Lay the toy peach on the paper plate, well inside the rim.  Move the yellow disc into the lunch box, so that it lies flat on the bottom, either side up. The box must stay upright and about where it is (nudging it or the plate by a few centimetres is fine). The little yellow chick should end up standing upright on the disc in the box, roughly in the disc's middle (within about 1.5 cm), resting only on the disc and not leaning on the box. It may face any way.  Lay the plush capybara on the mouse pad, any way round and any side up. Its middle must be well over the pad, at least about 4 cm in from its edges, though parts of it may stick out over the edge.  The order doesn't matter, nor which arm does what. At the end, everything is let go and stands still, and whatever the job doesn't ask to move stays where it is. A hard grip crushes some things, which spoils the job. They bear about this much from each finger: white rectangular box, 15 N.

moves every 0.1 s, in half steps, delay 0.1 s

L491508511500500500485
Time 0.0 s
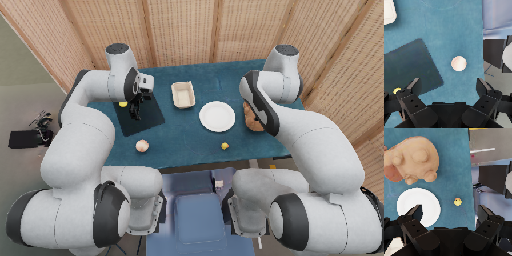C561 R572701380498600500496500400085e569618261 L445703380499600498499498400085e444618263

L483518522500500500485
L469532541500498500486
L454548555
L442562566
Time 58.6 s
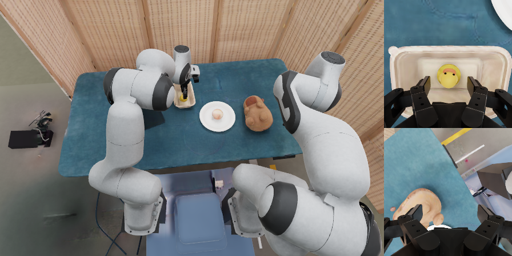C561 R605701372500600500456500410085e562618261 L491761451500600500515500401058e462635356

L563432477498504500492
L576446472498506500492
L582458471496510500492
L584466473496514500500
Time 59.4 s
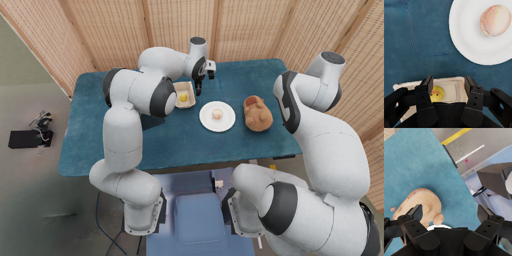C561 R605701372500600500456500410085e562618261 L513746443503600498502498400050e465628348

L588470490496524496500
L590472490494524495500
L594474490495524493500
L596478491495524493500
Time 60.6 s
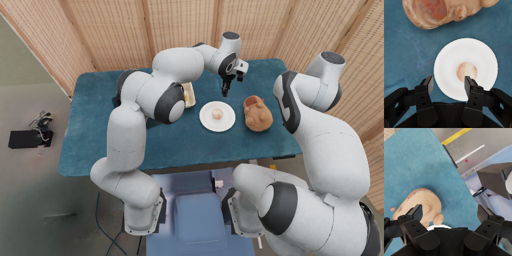C561 R605701372500600500456500410085e562618261 L550732430508599494465497406050e472630347

L607494496493522489500
L607494494493522489500
L609496494495522489500
L611498494495522489500
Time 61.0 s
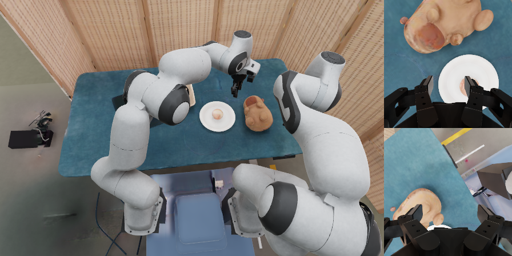C561 R605701372500600500456500410085e562618261 L563729427511599492454498411050e476633348

L611500494495522489500
L603504496495520491500
L582508501495514493500
L572514506494510495500
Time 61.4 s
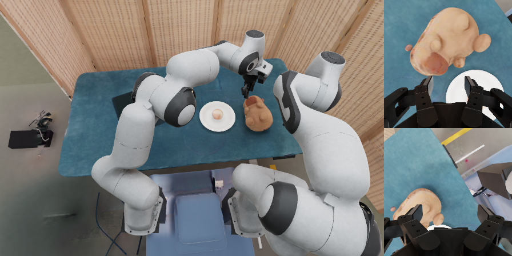C561 R605701372500600500456500410085e562618261 L577726423514598490444500417050e481638349

L561518509496508496500
L557520510496506498500
L551520508496504498500
L545518509
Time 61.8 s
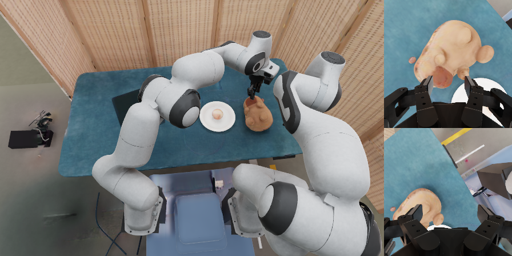C561 R605701372500600500456500410085e562618261 L584726421515598489441500419050e485642351

L539522510498502498500
L533524512
L529528511
L527530511
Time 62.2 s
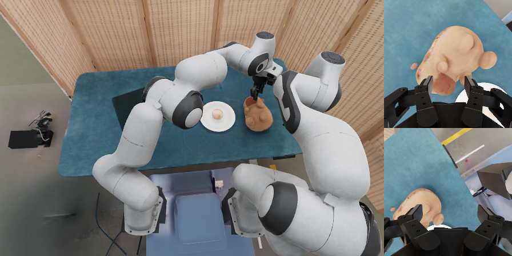C561 R605701372500600500456500410085e562618261 L588727420516598488440500420050e487644351

L527530513
L524526515
L522522517
L520518516
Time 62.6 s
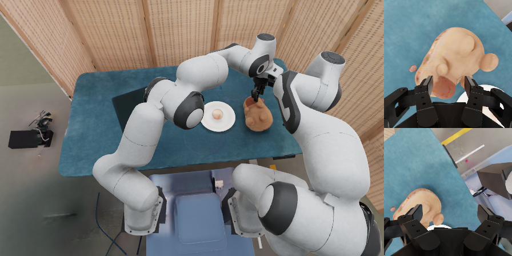C561 R605701372500600500456500410085e562618261 L589729420516598487440499420050e488646352

L518516516
L516514516
L512506515
L509498513
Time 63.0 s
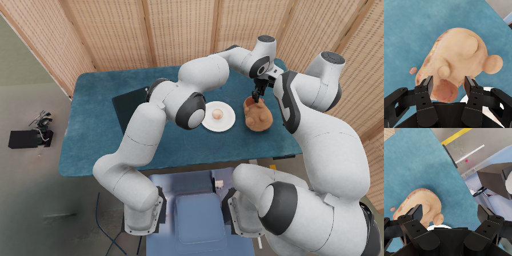C561 R605701372500600500456500410085e562618261 L591732420516598486440499420050e489648353

L503490510
L500488504
L496490500
L496496498
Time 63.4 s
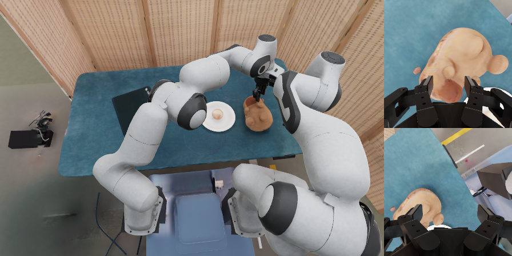C561 R605701372500600500456500410085e562618261 L592732422517598487440500420050e490650354

L494500495
L494500495
L494500497
L494500497
L494500497
L494500497
L496498496
L496498496
L496498496
L496498496
L496498498
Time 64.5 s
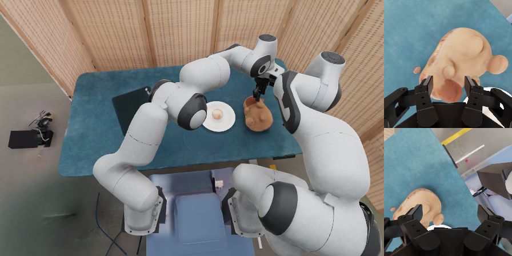C561 R605701372500600500456500410085e562618261 L592732422516598487440500420050e490650354

L496496498
L498498500
hold
L504512500
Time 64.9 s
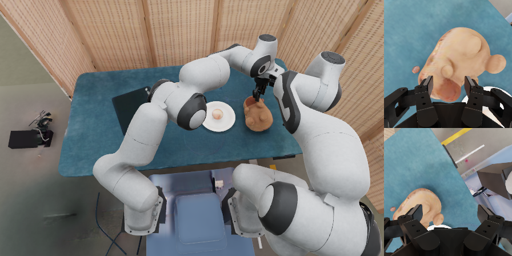C561 R605701372500600500456500410085e562618261 L591731422516598487440499420050e490649353

L506526497
L511542495
L515550496
L516550498
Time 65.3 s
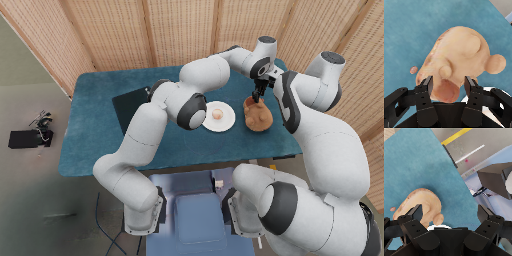C561 R605701372500600500456500410085e562618261 L591734421515598487440499420050e490649353

L516538502
L520536504
L519534506
L521534506
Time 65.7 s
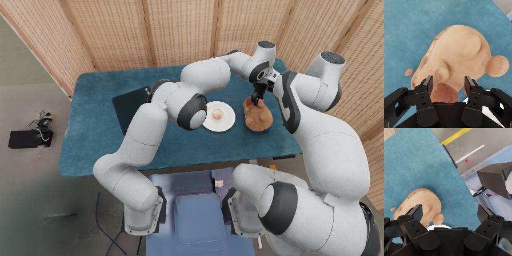C561 R605701372500600500456500410085e562618261 L591738419515598487440498420050e490650353

L519530506
L519530506
L519532508
L519532508
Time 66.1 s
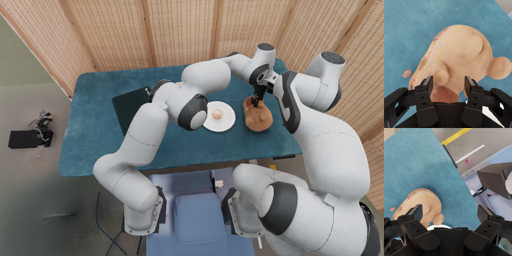C561 R605701372500600500456500410085e562618261 L591740419515598487440498420050e491650353

L519530508
L519526508
L519520510
L519516510
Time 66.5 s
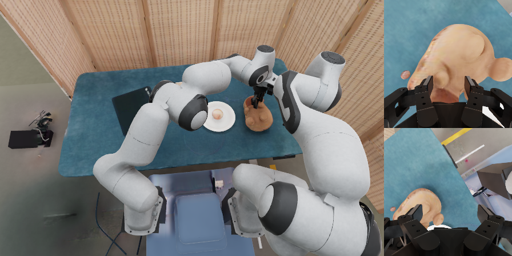C561 R605701372500600500456500410085e562618261 L592743418515598487440498420050e491651354

L517514510
L517514510
L513510510
L511504509
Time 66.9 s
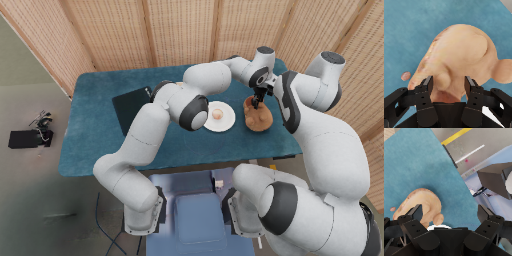C561 R605701372500600500456500410085e562618261 L592744419516598487440499420050e492652354

L509500507
L506496505
L502496500
L498496498
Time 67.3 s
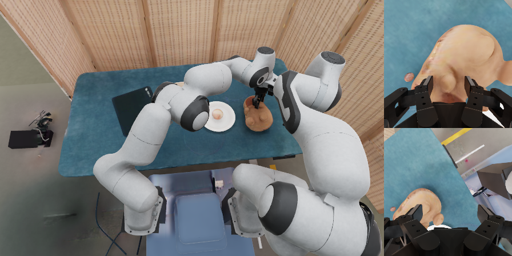C561 R605701372500600500456500410085e562618261 L594745420517598488440500420050e492654354

L496498496
L494500495
L494500495
L496500496
L496498498
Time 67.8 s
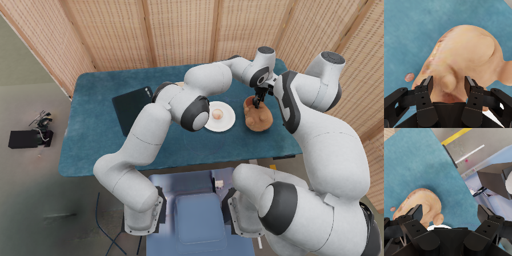C561 R605701372500600500456500410085e562618261 L594745420517598488440500420050e493654354

hold
hold
hold
L498498498500502500460
L498498498500502500460
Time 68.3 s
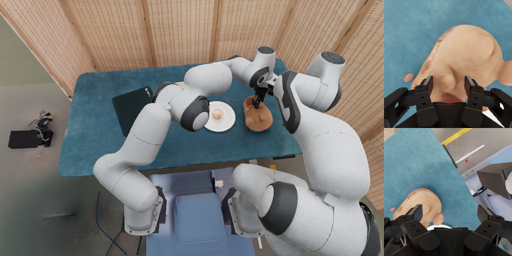C561 R605701372500600500456500410085e562618261 L594745420516598487440500420049e493654354

L498498498500502500460
L498498498500502500467
L498498498500502500477
L498498498500502500478
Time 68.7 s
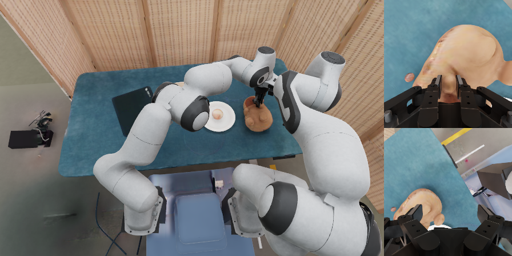C561 R605701372500600500456500410085e562618261 L594745420516598488440500420021e493654354

L498498498500502500479
L498498500500500500479
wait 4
L498484500
L498468500
L494440499
L492416501
L473404503
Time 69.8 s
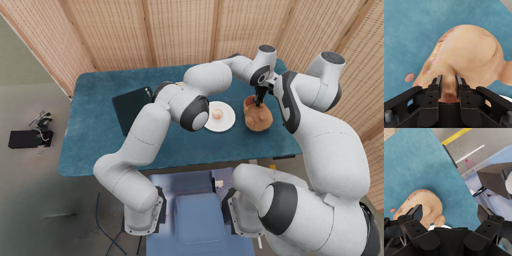C561 R605701372500600500456500410085e562618261 L593741420515598487439499420020e492652354

L457400505
L439416505
L423436501
L410458496
